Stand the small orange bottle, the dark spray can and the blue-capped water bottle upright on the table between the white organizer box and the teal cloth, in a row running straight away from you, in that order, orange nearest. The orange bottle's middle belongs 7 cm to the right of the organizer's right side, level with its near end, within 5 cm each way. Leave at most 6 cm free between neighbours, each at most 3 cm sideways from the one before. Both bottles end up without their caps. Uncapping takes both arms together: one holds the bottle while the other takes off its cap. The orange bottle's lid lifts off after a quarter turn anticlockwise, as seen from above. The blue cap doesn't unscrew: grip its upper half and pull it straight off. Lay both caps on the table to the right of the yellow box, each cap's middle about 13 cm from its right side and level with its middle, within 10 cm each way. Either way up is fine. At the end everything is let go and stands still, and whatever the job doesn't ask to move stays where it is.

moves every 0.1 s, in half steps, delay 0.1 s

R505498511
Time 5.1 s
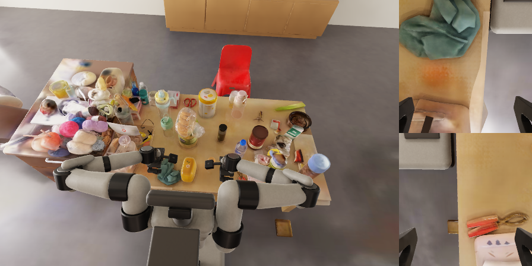C556 R537763361498600495506505600089e591675308 L450761372501600502494502400089e391674322

R513498521 L497502498
R517498528501504498500 L497504498
R515496525 L497502498
R511496522e492482509 L498502496
R514494526e492480509
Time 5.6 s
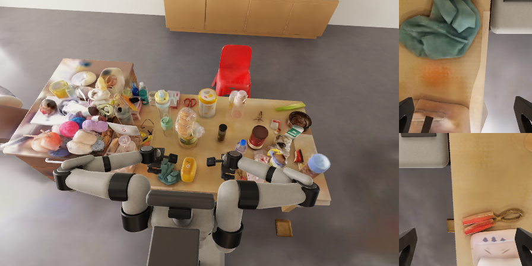C556 R540763365498600494508506600090e591675309 L450761372501600502494502400089e391674322

R518492534504502498500
R514492533
R514494529502502501500
R516496530502504501500
R517496528
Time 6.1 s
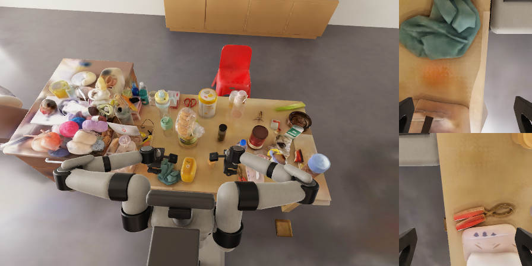C556 R544762371498600496509504599090e590673311 L450761372501600502494502400089e391674322

R515498525
R514496526500502500500
R514496529e494496513
R514496529501502498500
R514494529
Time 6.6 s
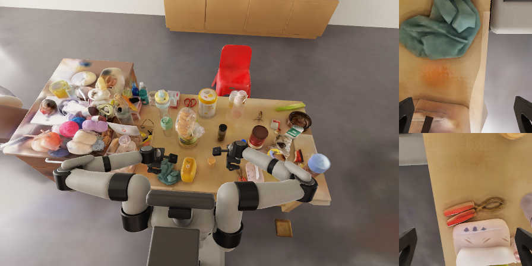C556 R548761379499600497512504599090e589673313 L450761372501600502494502400089e391674322

R513496528500502500500
R515496527
R514494526503504499500
R513498523
R514496529
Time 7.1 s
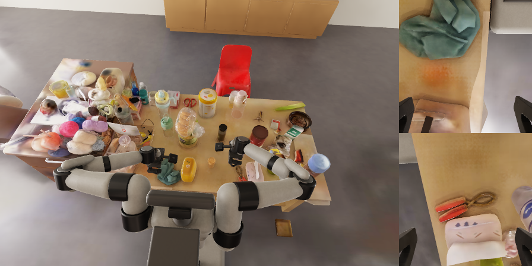C556 R551760383499600496514504599090e588673315 L450761372501600502494502400089e391674322

R517496528501502498500
R515498527
R514496529501502498500
R516496530
R514496529501502498500
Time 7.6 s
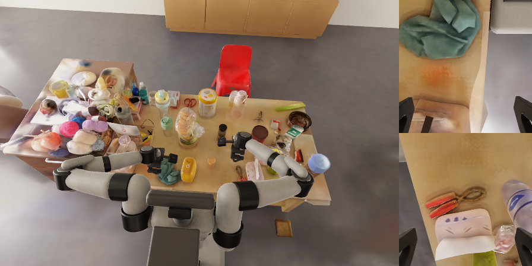C556 R554759390499600497516503599090e587674317 L450761372501600502494502400089e391674322

R515496525
R514496526502502501500
R515496527
R515498527501502498500
R515502525
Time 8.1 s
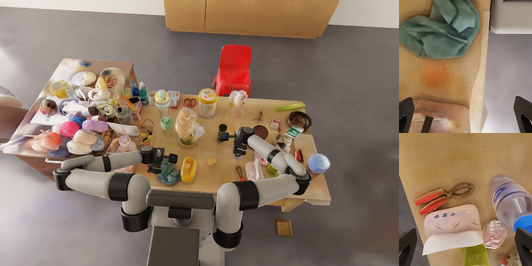C556 R558757397499600498518502598090e586675320 L450761372501600502494502400089e391674322

R514500526500502500500
R515498527
R516500526501502498500
R513502523
R511500522500502500500
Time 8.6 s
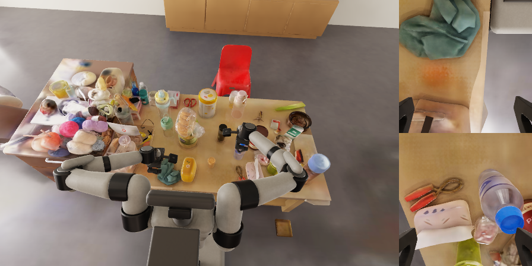C556 R562757403500600499519501598090e585676323 L450761372501600502494502400089e391674322

R513500523
R513500523500502500500
R513502521
R512502518501502498500
R510502517
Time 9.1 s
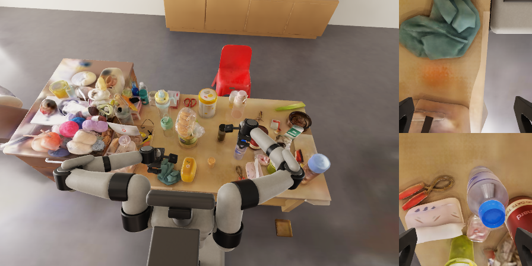C556 R565756409499600499521501598090e583678326 L450761372501600502494502400089e391674322

R509502516
R508500513
R509502511500502500500
R508502513
R508502510
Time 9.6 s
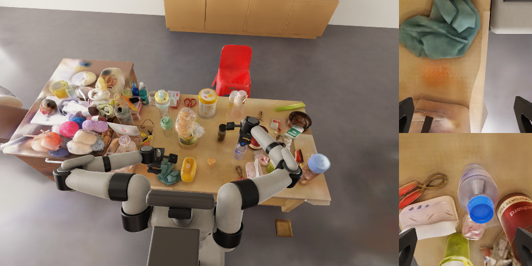C556 R567755412500600500522500598090e582679327 L450761372501600502494502400089e391674322

R504502508
R504502508
R508502510
R508502510
R507504507498502499500
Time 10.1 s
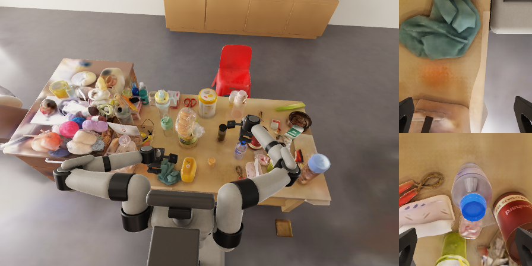C556 R568755414500600500522500597090e581679329 L450761372501600502494502400089e391674322

R504504508
R506502509
R508500510
R509502508501502498500
R507502507
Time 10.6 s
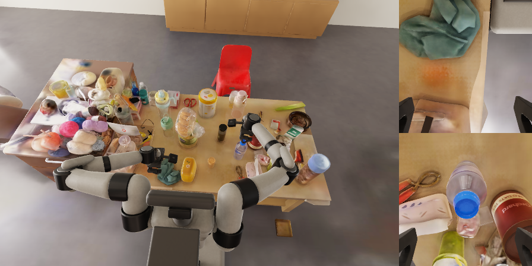C556 R569754416500600499523501597090e580680330 L450761372501600502494502400089e391674322

R504504505
R503504502
R503504502
R503504502
R504504501
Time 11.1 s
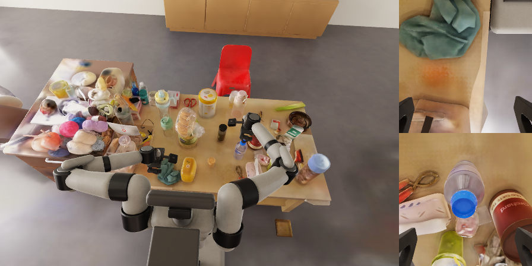C556 R569755417500600500523500597090e580680330 L450761372501600502494502400089e391674322

R503502499
hold
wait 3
R501512498500500500487
R505524496500500500487
R506530494500500500494
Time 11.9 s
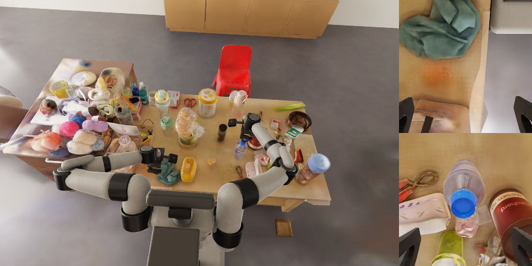C556 R570756417500600500524500597079e580681331 L450761372501600502494502400089e391674322

R502520497
R501516498500500500485
R502518501500500500485
R498522499500498500493
R498522499
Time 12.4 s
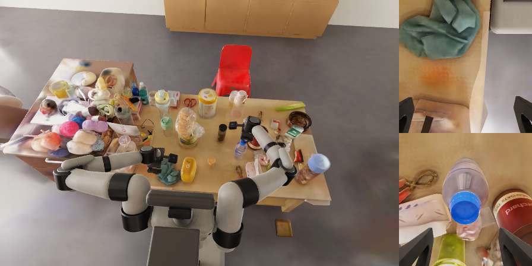C556 R571761416500600499525501597060e580683331 L450761372501600502494502400089e391674322

R497518501
R498516499
R498514499
R497512501
R499512502
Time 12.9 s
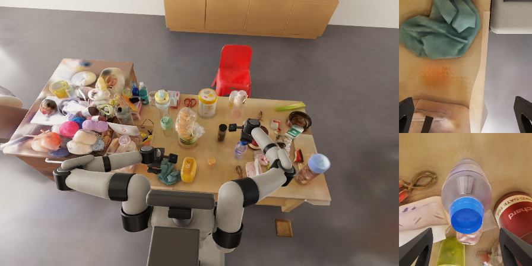C556 R571765415500600499524501597060e580685331 L450761372501600502494502400089e391674322

R497512501
R497508501
R496506502502500501496
R498508503
R499510502
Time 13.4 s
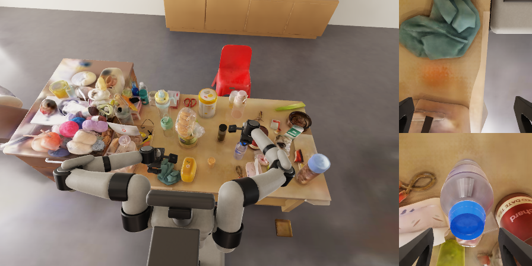C556 R572767415500600499524501597058e580686331 L450761372501600502494502400089e391674322

R497510501
R496510502
R496510502
R496510502
R497510501
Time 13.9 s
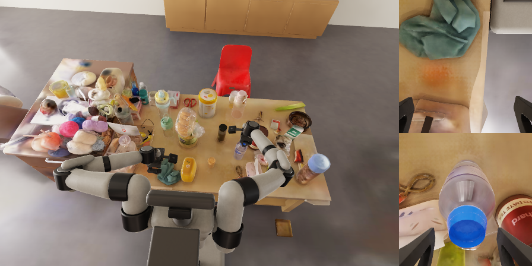C556 R572770415500600499524501597056e580688331 L450761372501600502494502400089e391674322

R496508502
R498504503
R498500503
R498498503500498500460
R496500502500498500460
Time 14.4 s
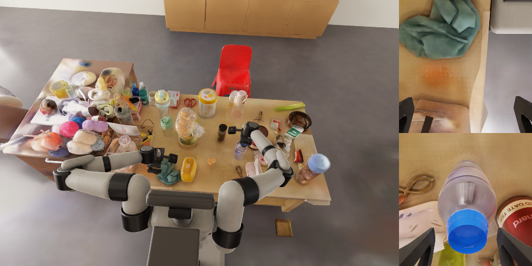C556 R572771415500600499524501597049e579688331 L450761372501600502494502400089e391674322

R496500502500500500460
R497498501502500501466
R497498501500500500466
R499500502500500500466
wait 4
R497488501 L501500503501498496500
R497474501 L502500504503496492500
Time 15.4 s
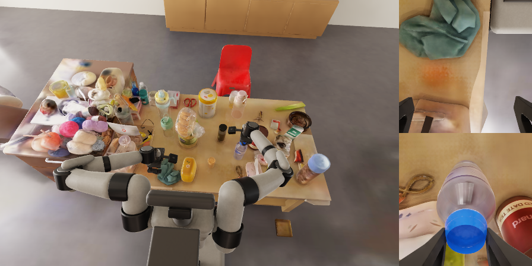C556 R572771415500600499524501597036e579688332 L450761372502600501494501400089e391674321

R499470497 L499502504504496491500
R501466503 L500502500501498491500
R508462506 L500500500501496491500e501478491
R506460502 L501498503504496491500e504474491
R499458502 L497496512506496492500
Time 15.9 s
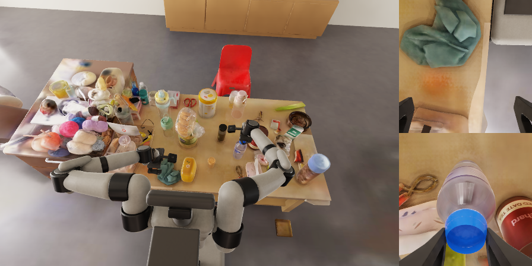C556 R570767415499600498523502597036e580686331 L451762372509600503497503400089e390673319

R501458503 L498494513507496490500
R501458503 L494498508504494491500
R502460501 L495502504502494489500
R502460501 L498502503502494489500e504482491
R494464501 L494500506504494491500e504480491
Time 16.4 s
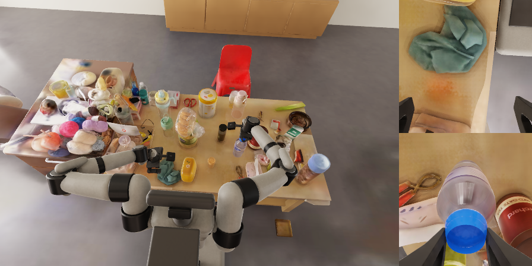C556 R569759415499600498523502597036e580682330 L451762373518598506500506400089e389670317

R488466499 L495496511506496492500
R482468498 L503492514507496490500
R482468498 L498498506504494491500
R486466500 L497500505504494491500
R487466498 L497500505502494489500
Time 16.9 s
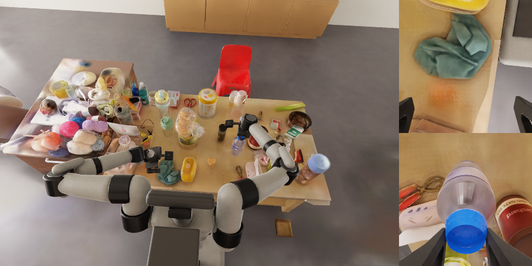C556 R564753414499600498523502597036e580679330 L452761374526596511504510401089e390667314

R484466499 L496500507502494489500
R487472498 L494502506503494492500e504486493
R485476497 L494500506503494492500e506486494
R481480497 L496496509504496493500
R475480498 L503492517507496490500
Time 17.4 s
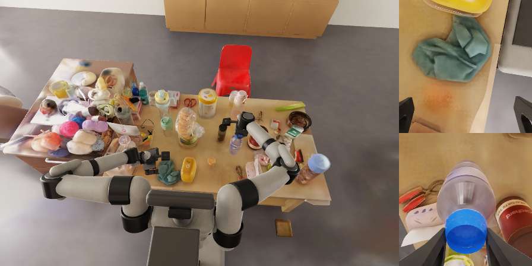C556 R560749413500600499524502597036e580677330 L450762374531594512509510401089e389666312

R475478498 L502498508505496489500
R471478497 L494498508504494491500
R471478497 L492500504503494492500
R472478498 L496500507504494491500
R477480499 L496500507504494491500
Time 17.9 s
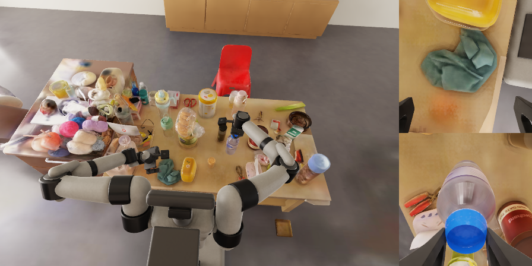C556 R553746412500600498524502597036e579675330 L452761376540590517512513402089e389665311

R475482498 L493500507503494492500
R473482496 L494498508504494491500
R471480497e489480505 L496498509504494491500
R470480499e489480505 L494500506502494489500
R473476504 L496500507504494491500
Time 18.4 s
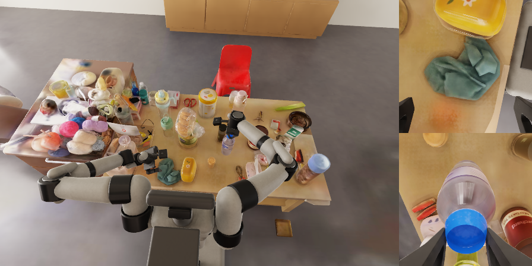C556 R546745410499600497523503597036e577674332 L452761377547586520516514402089e389666309

R476478503 L493500507504492491500
R474480499 L496500507504494491500
R476482500 L493500507503494492500
R474482499 L493500507503494492500
R475484498 L496498507504494491500
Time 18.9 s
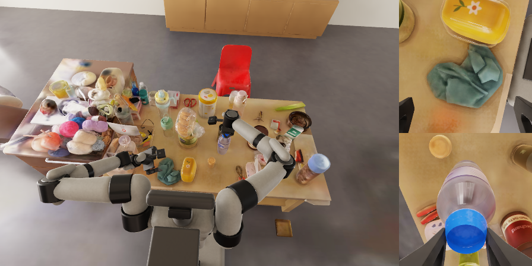C556 R541742410500600498524502597036e575672333 L452761377552582524520515403089e388666309

R471484497 L494498508504494491500
R469484496 L493500507504494491500
R471484497 L493500507504494491500
R471484497 L493500507502492489500
R471484497 L494500508502492489500
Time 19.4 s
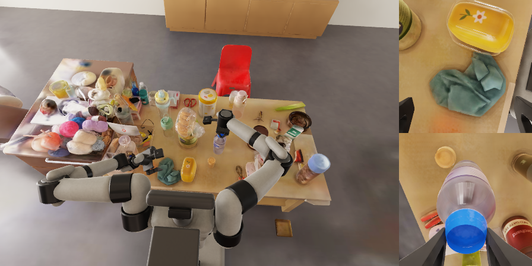C556 R534740409500600498524502597036e573672335 L452761378558577527524516404089e388666308

R473486496 L494500508503494492500
R473486496 L493498507503494492500
R473488496e486484507 L494498508504494491500
R470488494 L492498509504494491500
R470484501 L493500507504494491500
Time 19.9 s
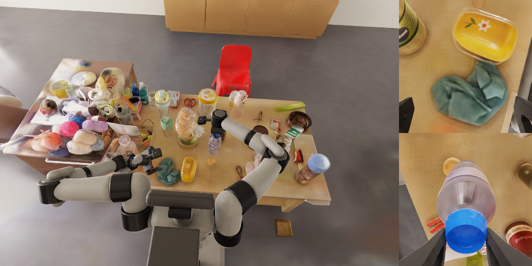C556 R525739406499600497523503597036e570671337 L452761379564571531529516406089e388668308

R476484503 L494498508504492491500
R476486500 L494500508504492491500
R474488499 L493500507504494491500
R477490501 L493500507503494492500
R476490500 L493498507503494492500
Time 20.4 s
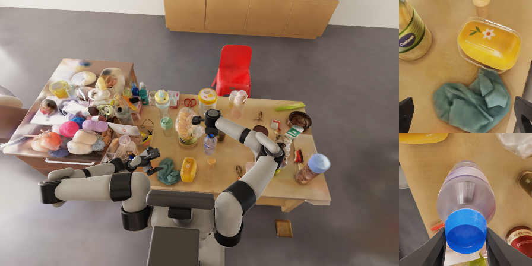C556 R520738406500600498524502597035e566670340 L452761380567565535533516407089e387669308

R474490499 L494496508504494491500
R472490498 L492500509504494491500
R471492497 L492500509504494491500
R472492498 L494498508504492491500
R471492497 L497498508504492491500
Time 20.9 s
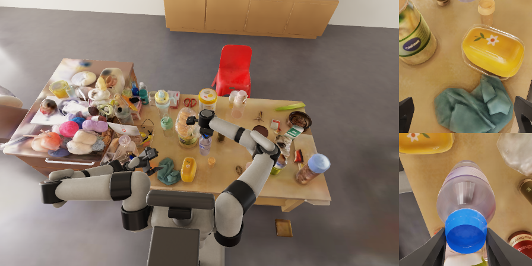C556 R513737405500600498524502597035e563670342 L452761381571559539537516408089e387670309

R470490499 L497500508504494491500
R476492500 L494502508503494492500
R477494499 L494500508503494492500
R478494500 L499496509502494489500
R476494500 L499498509502494489500
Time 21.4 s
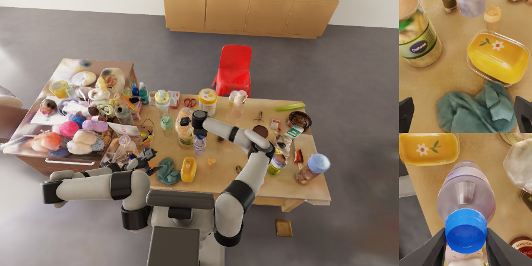C556 R505737403500600498523502597035e558671345 L451760382573552543542515411089e387672309

R473494501 L499498509505494489500
R474494499e478486507 L499498509505494489500
R474496499e477486506 L497500508502494489500
R474492502 L498500511504494491500
R479492503 L498498511504496491500
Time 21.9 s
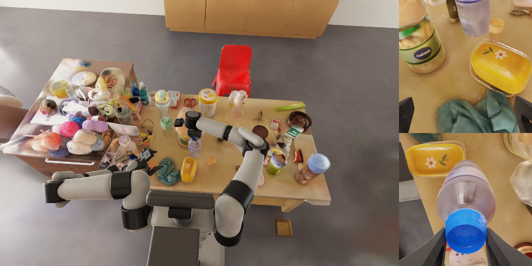C556 R498737402499600497523503597035e554670347 L451760382576545547546514412089e386675310

R480494501 L499498509504496491500
R477494501 L497498508504494491500
R474494502 L500500507502494489500
R473494501 L499500509502494489500
R473494501 L498498511504494491500
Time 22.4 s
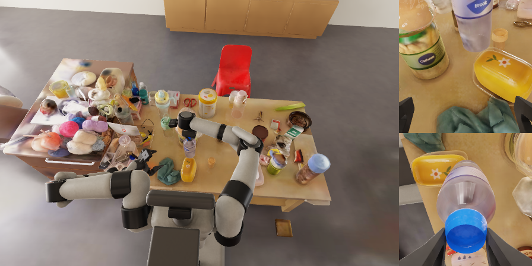C556 R491737401500600497523503597035e549671349 L451760383578538550550512414089e386678311

R473496501 L498498511504494491500
R473496501e473486504 L496498509503494488500
R477496501e477484501 L497500508502494489500
R479492503 L498502506503494492500
R476492503 L500498510504494491500
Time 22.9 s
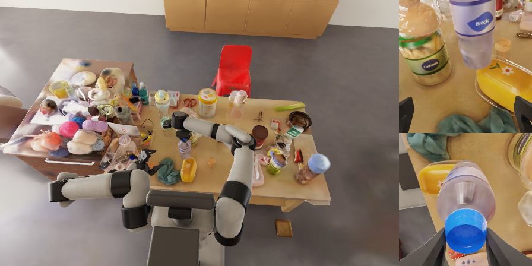C556 R485738400500600497524503597035e543670350 L451760384579530553553510416089e386681312

R473494501 L499498512505494489500
R473494501 L498498511504494491500
R473494501 L499500509502494489500
R473494501 L498498511503494488500
R472494503e473488501 L498500511503494488500
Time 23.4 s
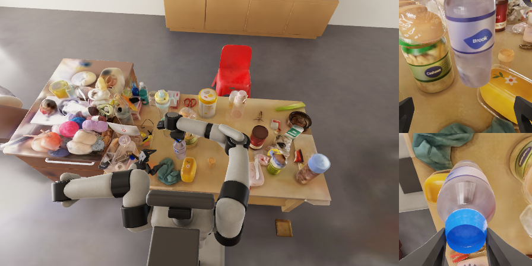C556 R477738399500600498523502597035e537670352 L451760386579522557556508418089e386685313

R476496503e476486500 L498500506503494492500
R477494501 L499500509503494492500
R474494502 L499496512505494489500
R472496498 L501498513503494488500
R471496500 L502500511503494488500
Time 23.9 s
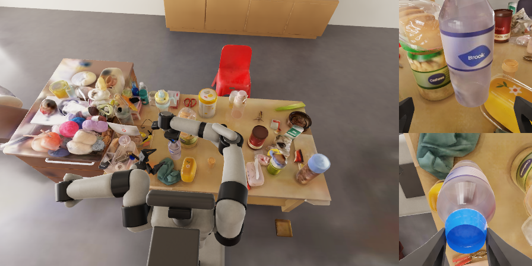C556 R471738398500600498523502597035e531669352 L452759387579514560560506420089e387689314

R471496500 L501500513503494488500
R473496501e471486497 L499500512503494488500
R477496501e472482495 L500500510502494489500
R483494503 L507500514503494492500
R485494504 L513498521502496494500
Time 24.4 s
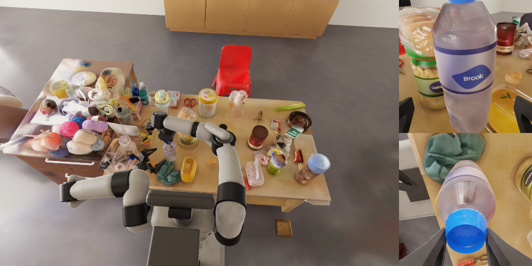C556 R464738396500600497524502597035e524668352 L453759389578506563563502422089e388694315

R488496504 L514498522503496495500
R491496503 L511500519502496494500
R492496504 L510502517
R492496504e486480493 L509502516
R494496506e484476492 L506500516502498497500
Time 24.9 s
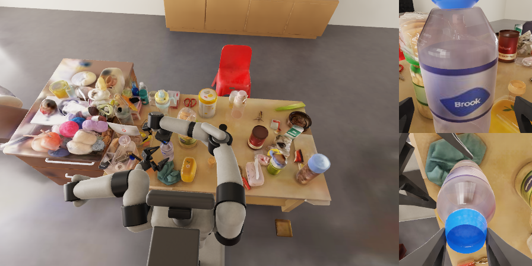C556 R461738396500600498524502597035e521668352 L456759392577502564564501423089e389698317

R494490508 L506500516
R496494507 L505500513501496496500
R499496504 L505500511
R501496506 L504500512
R503496507e494480491 L503500514
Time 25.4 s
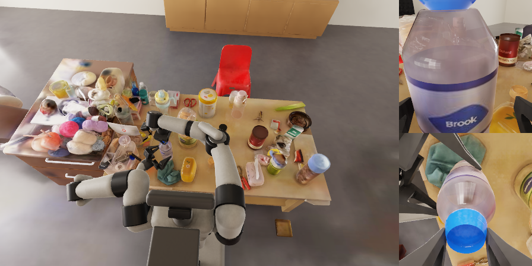C556 R459738396500600498524502597035e518665351 L459759394577499564564500423089e390700318

R504496505e491476489 L503502514
R503492507 L501500513
R503496507 L502500511
L503500514
L505500513
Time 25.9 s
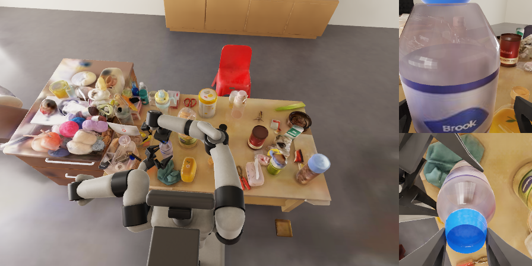C556 R460737396501600499524501597035e517663349 L461759396576499564564500424089e390701319

Re489478488 L503500514
Re489478488 L503498514
R502496504 L501498513
L498498511
L497500508
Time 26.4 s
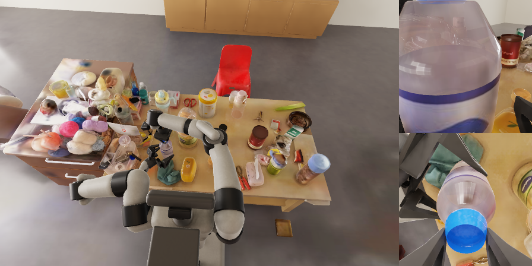C556 R460737397500600499524501597035e516661348 L462759397576499564564499424089e391702320

L496500507500498500460
L496498507500498500460
L499498504500500500460
L502498501500500500460
L503498499500500500460
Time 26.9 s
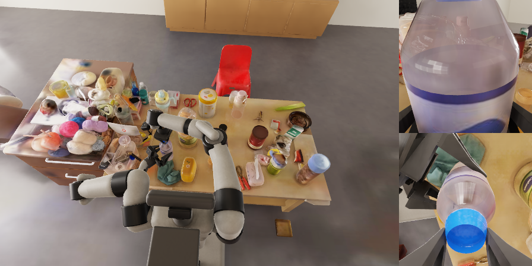C556 R460737396500600498524502597035e516660348 L461760398575500566566499425066e391702320

L503498499500500500460
hold
hold
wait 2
R500490500
R500480500
